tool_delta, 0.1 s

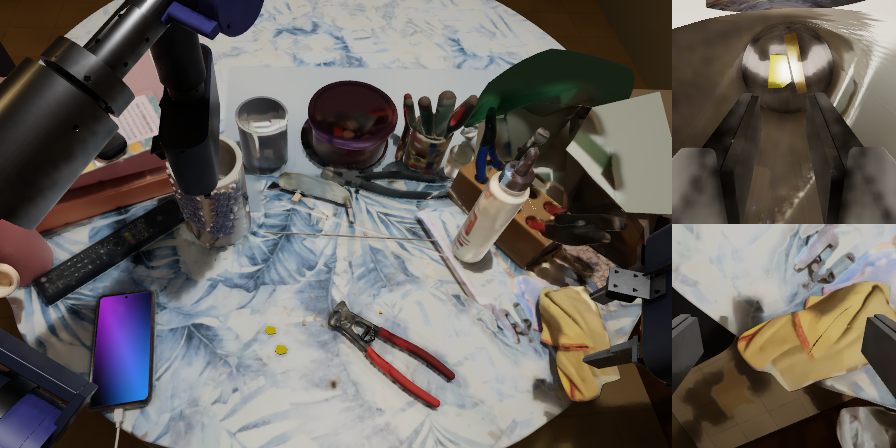R 335 468 166, -13 99 6, 38 0 93, 73. L -132 515 371, 0 100 -1, -11 1 99, 20. Camera 618, 7 85 52, 100 -8 0

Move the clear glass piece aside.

R500500500500500500499 L500500464500499499498
